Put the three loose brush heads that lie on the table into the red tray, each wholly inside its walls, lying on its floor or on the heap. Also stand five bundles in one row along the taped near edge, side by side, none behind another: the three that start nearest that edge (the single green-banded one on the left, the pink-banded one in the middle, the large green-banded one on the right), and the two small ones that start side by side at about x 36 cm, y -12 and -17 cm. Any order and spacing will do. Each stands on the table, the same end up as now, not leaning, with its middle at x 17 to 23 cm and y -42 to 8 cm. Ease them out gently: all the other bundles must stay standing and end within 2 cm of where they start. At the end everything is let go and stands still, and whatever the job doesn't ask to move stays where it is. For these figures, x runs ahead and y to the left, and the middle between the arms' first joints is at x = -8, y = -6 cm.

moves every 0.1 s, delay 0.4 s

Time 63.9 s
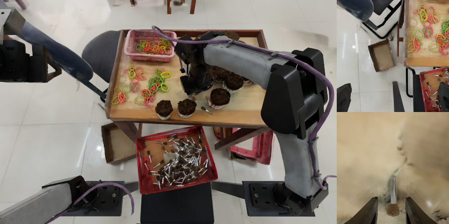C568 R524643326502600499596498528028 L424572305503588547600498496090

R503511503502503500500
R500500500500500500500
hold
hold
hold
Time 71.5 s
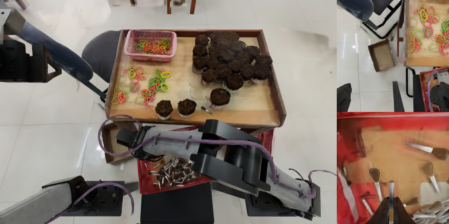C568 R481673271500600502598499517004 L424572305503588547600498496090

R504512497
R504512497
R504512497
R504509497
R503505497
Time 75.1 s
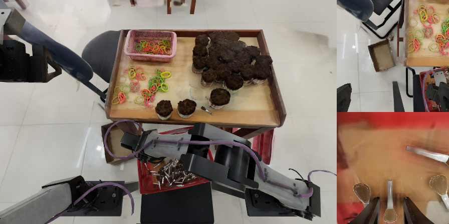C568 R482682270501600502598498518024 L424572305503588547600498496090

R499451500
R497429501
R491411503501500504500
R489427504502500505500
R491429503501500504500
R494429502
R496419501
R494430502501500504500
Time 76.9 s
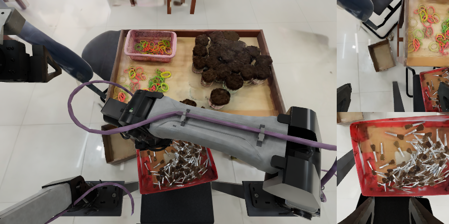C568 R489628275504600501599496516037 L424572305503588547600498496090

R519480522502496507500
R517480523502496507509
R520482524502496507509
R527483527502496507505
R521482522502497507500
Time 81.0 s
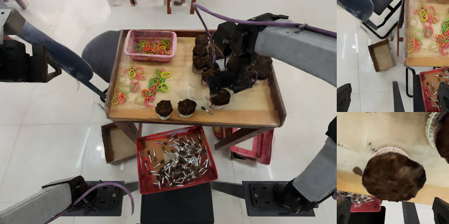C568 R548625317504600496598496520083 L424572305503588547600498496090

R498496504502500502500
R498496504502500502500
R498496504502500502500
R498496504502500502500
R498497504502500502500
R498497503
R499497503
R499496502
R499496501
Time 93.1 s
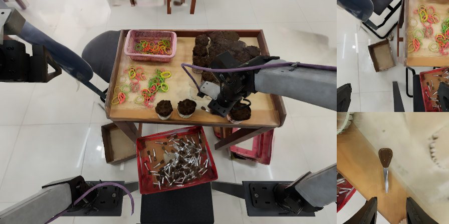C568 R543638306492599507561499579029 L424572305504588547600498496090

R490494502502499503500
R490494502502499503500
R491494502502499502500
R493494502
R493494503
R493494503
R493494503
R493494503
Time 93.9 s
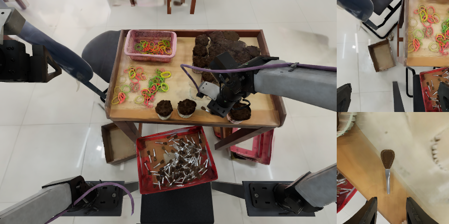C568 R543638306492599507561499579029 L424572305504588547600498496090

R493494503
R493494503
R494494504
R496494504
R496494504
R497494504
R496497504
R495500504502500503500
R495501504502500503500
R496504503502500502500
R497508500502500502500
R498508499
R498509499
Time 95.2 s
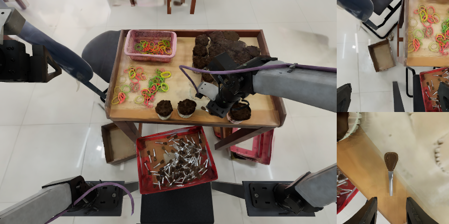C568 R542638306491599508560499580029 L424572305504588547600498496090

R497508501502501502500
R498509500
R499510498501501501500
R498510500502501502500
R498509500
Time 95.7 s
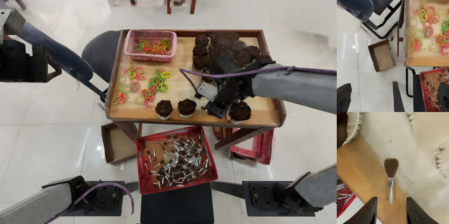C568 R541640307489599510560498580029 L424572305504588547600498496090

R498510500502501502500
R498509501502501502500
R498509500502501502500
R498509500502501502500
R498511500503501502500
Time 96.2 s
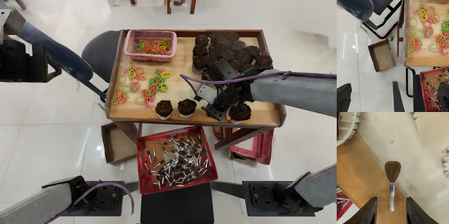C568 R540643306488598512560497580029 L424572305504588547600498496090

R500500500500500500500
R500500500500500500500
hold
hold
R500500500499500500495
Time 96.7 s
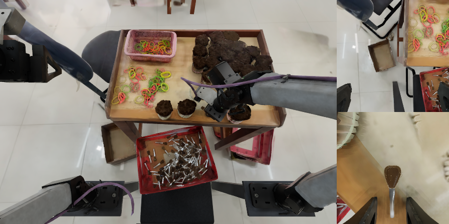C568 R540644307486598516560496580029 L424572305504588547600498496090

R500501500499500500495
R500500500499500500494
R500500500500500500494
R500500500500500500494
R500500500500500500494
R500500500500500500494
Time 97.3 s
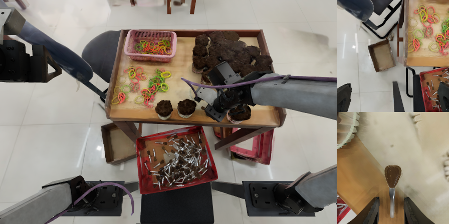C568 R540644306485598516560496580024 L424572305504588547600498496090

R500500500500500500494
R500500500500500500495
R500500500500500500495
R500500500500500500495
hold
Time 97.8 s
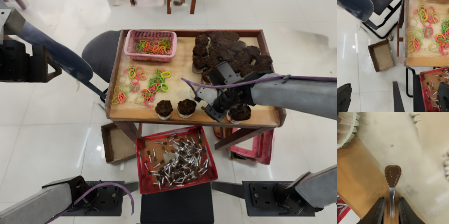C568 R540644306485598516560496580013 L424572305504588547600498496090

hold
hold
hold
R500500500500500500507
hold
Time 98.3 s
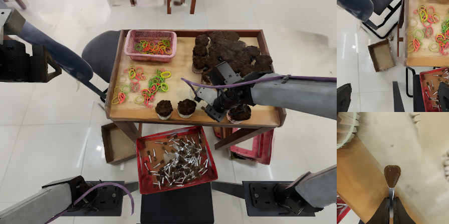C568 R540644306485598515560496580003 L424572305504588547600498496090

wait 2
R501486499499500499500
R503472498498500498500
R504451497497500498500
R505434496497500498500
R502436491497501498500
R500447484495501497500
R491470471493503495500
R481484465493505495500
R482491471495506496500
R480492476497508496500
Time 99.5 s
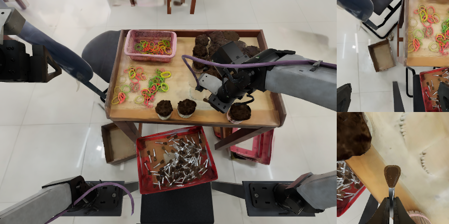C568 R539626307486598515559497580003 L424572305504588547600498496090

R478493480499510497500
R471495477499510496500
R480499483499508496500
R481501485499509496500
R480500484499510496500
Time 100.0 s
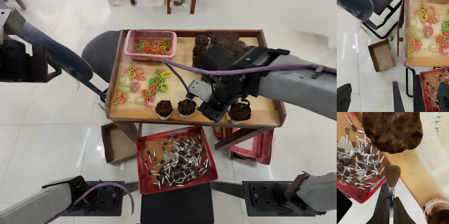C568 R530621295489599507560501580004 L424572305504588547600498496090

R473498481499511496500
R478498485500508496500
R479499485500509496500
R479500484499510495500
R473500479499510495500
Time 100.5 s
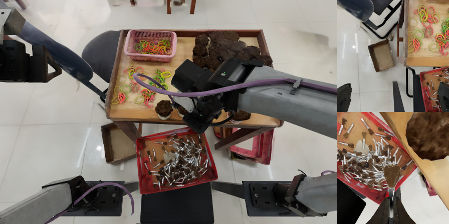C568 R518621286492600505564502576004 L424572305504588547600498496090

R480501484500508496500
R482506484500508495500
R481510485500509495500
R475513483500509495500
R478523483500508496500
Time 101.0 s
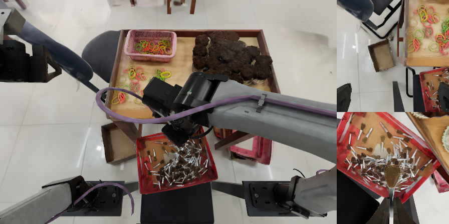C568 R505621277494600503569502573004 L424572305504588547600498496090

R483530487500507496500
R487531493501507497500
R490537498501506499500
R493542501502504500500
R497547502502503500500
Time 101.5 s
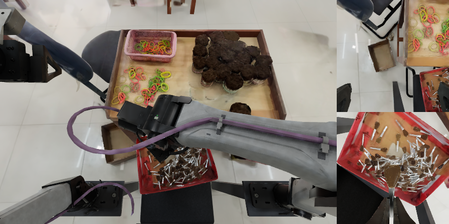C568 R496626268498600500573501569004 L424572305504588547600498496090

R497537503502502499500
R496537504
R496538505
R499546504
R501538503
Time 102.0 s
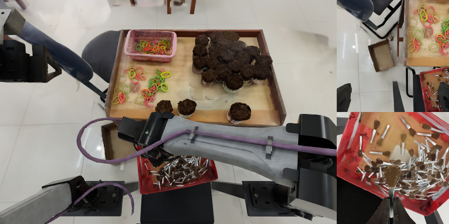C568 R494640266501600500576500566004 L424572305504588547600498496090

R501539504
R499539505
R499546505
R502538504
R502535504
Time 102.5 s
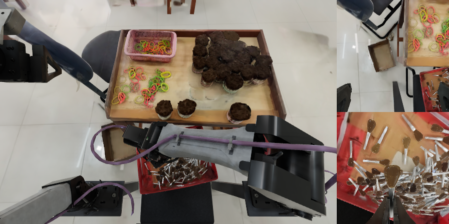C568 R493654266501600499576499565004 L424572305504588547600498496090

R500530504
R500530505
R503529504
R505525503
R505520503
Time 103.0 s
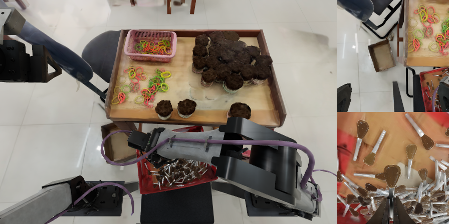C568 R492668266500600500576500565004 L424572305504588547600498496090

R505518503
R505517503
R507517502
R507517502
R506516502
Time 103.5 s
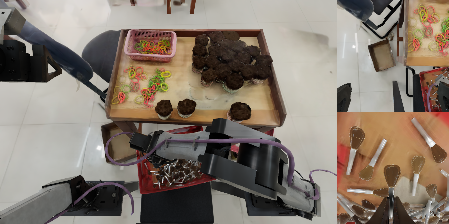C568 R491675267499600500576501565004 L424572305504588547600498496090

R506513502
R506510502
R506507503
R506507503
R506507503
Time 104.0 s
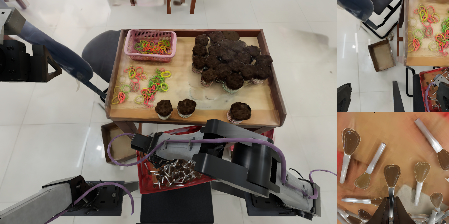C568 R491679267499600500576501565004 L424572305504588547600498496090

R506507502
R507507502
R507507502
R507507502
R507507502
R507507502
R507506502
R506505503
R506505502
R506505502
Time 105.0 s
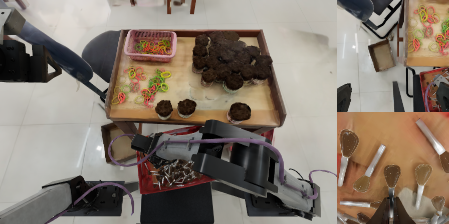C568 R491680267499600500576501565004 L424572305504588547600498496090

R506505503
R506505502
R506505502
R506505503
R506505503
R506505503
R506505503
R506505502
R506505502
R506505502
R506505502
R506505502501501498521
R506504501500501498521
R504502501500501499513
R500498501
R498497501
R498497502
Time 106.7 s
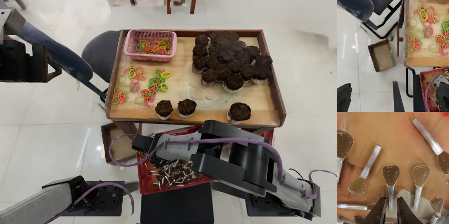C568 R492681267500600501576499565017 L424572305504588547600498496090

R498484502
R498471502
R498450502
R497429502
R492412504501500503500
R493430504501500503500
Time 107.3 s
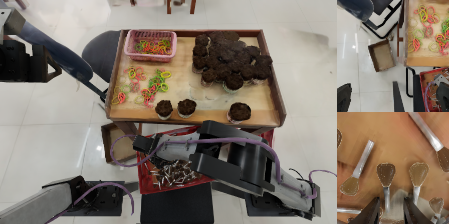C568 R494682267502600501576498565024 L424572305504588547600498496090

R495432503
R499432501
R500421501
R499409505501502503500
R499427505501502504500
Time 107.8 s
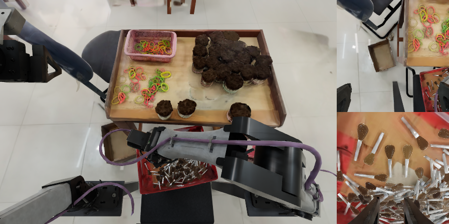C568 R493663267501600502576498565024 L424572305504588547600498496090

R505430505501502502500
R515438513501506499505
R520435524502511499505
R524441534503515501509
R527449537504516501506
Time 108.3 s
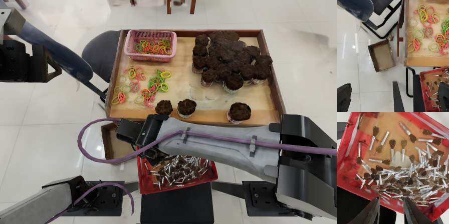C568 R492641268501600502577498564024 L424572305504588547600498496090

R526460533504515501500
R525470533505515501507
R523473535506516502507
R521474535506515503500
R522474537507516503506
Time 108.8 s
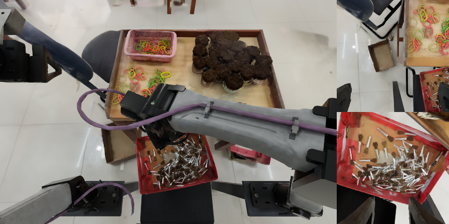C568 R499628278505600503585494552034 L424572305504588547600498496090

R522474537507516504506
R520474536508516504500
R520474538508516504507
R520474539509516504507
R518474539509516505500
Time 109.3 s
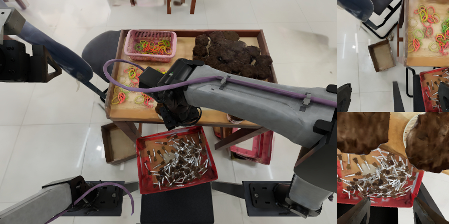C568 R509627292509599505594490533045 L424572305504588547600498496090

R520477539509516504506
R520479540509516504506
R518481539509516504500
R519483541509516503507
R519486542508516503507
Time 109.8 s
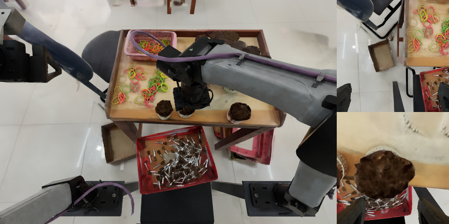C568 R519625306511599508599488511054 L424572305504588547600498496090

R518489541507516502500
R520492539507515502505
R519494535507514502505
R517494531506513502500
R512493529506511502500
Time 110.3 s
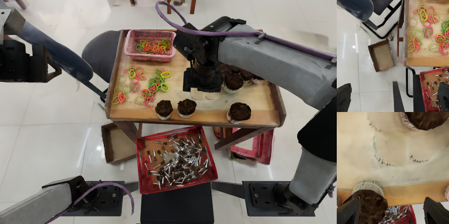C568 R527622320511598513599490489065 L424572305504588547600498496090

R506491522506507502500
R505493517505505502500
R505494515505505502500
R504496516504504502500
R505496516504504502500
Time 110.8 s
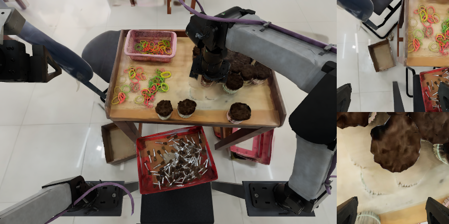C568 R535624332513598515596491472069 L424572305504588547600498496090

R504495516504504502500
R503494515505504502500
R502493515505504502500
R502493514505503502500
R502492512504502502500
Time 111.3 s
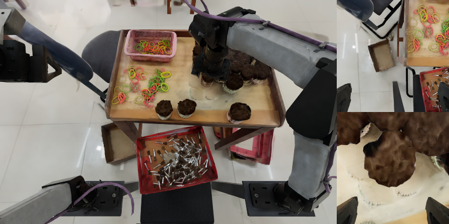C568 R537626335514598515594491467069 L424572305504588547600498495090

R501491511504501502500
R500490509504501502500
R499489509504501502500
R499489508504501502500
R499489508504501501500
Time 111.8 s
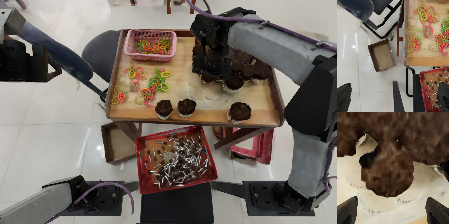C568 R539627337514598515593492464069 L424572305504588547600498495090

R499490508504501501500
R499490508504501501500
R499490507504500502500
R499490507504500502500
R499490507503500502500
R500490506503500501500
R500490505
R500490505
R500490505
R500490505
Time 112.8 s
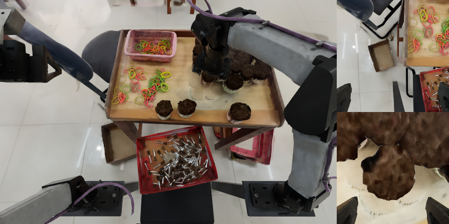C568 R538627338514598516593493464069 L424572305504588547600498495090

R500490506503500501500
R500490505
R500490505
R500490505
R500490505
R500490505
R500490505
R500491504
R500493502
R501495501
R501495501
R500495500
R502506503
R503515504
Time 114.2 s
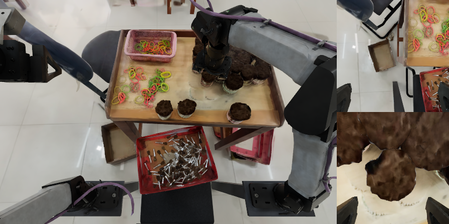C568 R538626339513597518593494463069 L424572305504588547600498495090

R503518504
R504523503
R502522503501499500500
R502524502
R502521501500499500500
R502518502
R502517502501499500500
R503519501
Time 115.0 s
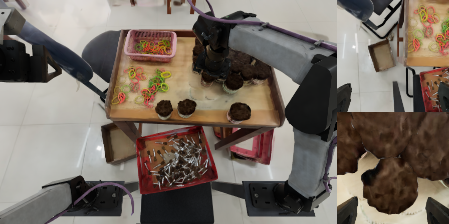C568 R539631341513597519592496462069 L424572305504588547600498495090

R503519499
R502517500500498500500
R502515500500498500494
R502513498499498499494
R501509498499498499488
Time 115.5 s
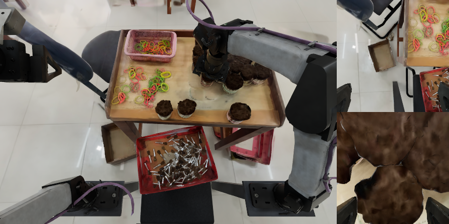C568 R540635342512597521592497461069 L424572305504588547600498495090

R501509498499498499488
R502509497498499499488
R502509497498499499488
R502509496498499499488
R502509496498499499488
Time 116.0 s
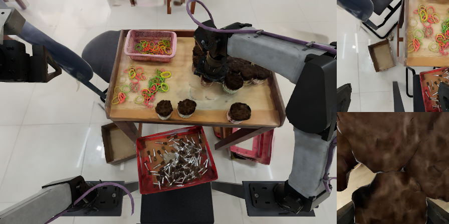C568 R540636342511597523592498462057 L424572305504588547600498495090

R502509496498499499494
R502509496498499499494
R502509496498499499494
R502509496498499499504
R502509496
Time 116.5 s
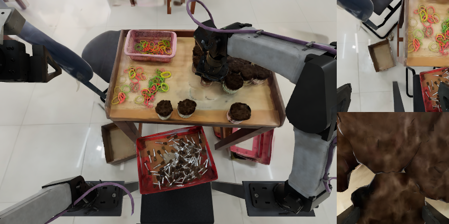C568 R540636343511597523592498462049 L424572305504588547600498495090

R502509496
R502509496
R502509496
R502509496
R502508496
R502497496
R502486496
R501476492
R500466489
R498463478
R497460469503500502500
R495462459504500503500
R492465456506501503500
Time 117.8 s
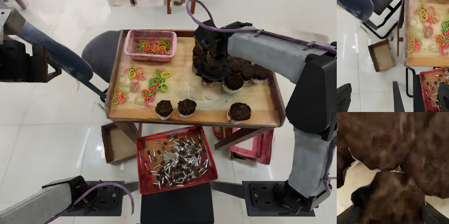C568 R541636341513597521592496462049 L424572305504588547600498495090

R491473464506502503500
R492479466506503503500
R494483466507503503500
R494483467507503503500
R493484468507503504500
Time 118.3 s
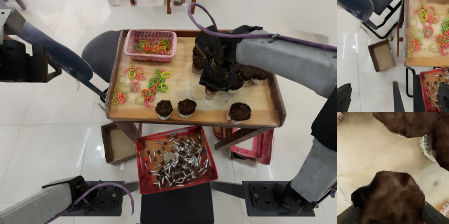C568 R541630326514598517593493464049 L424572305504588547600498495090

R492487473508503505500
R494489481507504504500
R495495489507503504500
R494499498507503504500
R495502499506503504500
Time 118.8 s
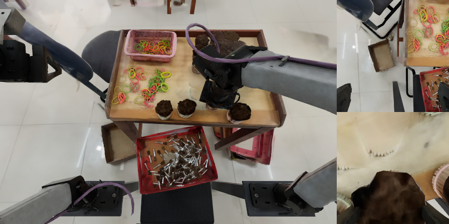C568 R540630310514597518593493464049 L424572305504588547600498495090

R494496501506502504500
R493495504506502504500
R493495504505501503500
R494496504505501503500
R495498503504501502500
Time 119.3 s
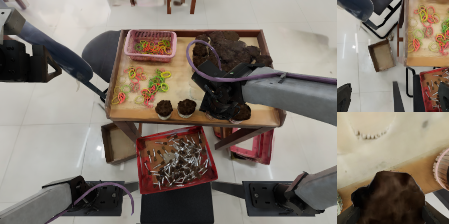C568 R541635304514597519592494462049 L424572305504588547600498495090

R496500502503501502500
R497503500
R497503499
R498503497
R498503497
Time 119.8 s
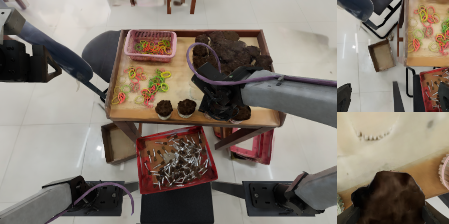C568 R540636305513597522592497462049 L424572305504588547600498495090

R498503497
R498503497
R498503497
R498503497
R498502497
R498503497
R498503497500501501522
R498502497500501501522
R498501497500501501514
R497499498
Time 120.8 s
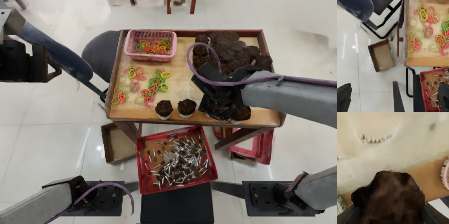C568 R540636306512597523592498461049 L424572305504588547600498495090

R497499498
R497499498
R497486497
R497473497
R497456499
R496441501
R501442505502499502500
R509450506501498501500
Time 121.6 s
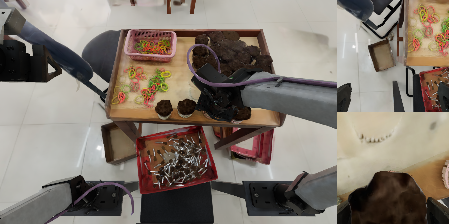C568 R540637305512597523592497461070 L424572305504588547600498495090

R521469512498495500506
R529481520497493500506
R522485517497493501500
R517487520498490502506
R516489523498488502506
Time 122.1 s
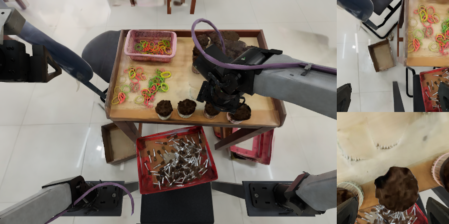C568 R540623308511596524592499462071 L424572305504588547600498495090

R518493526497487503500
R521498528497488502500
R517500526497488503500
R511499523498489503500
R506497520499490503500
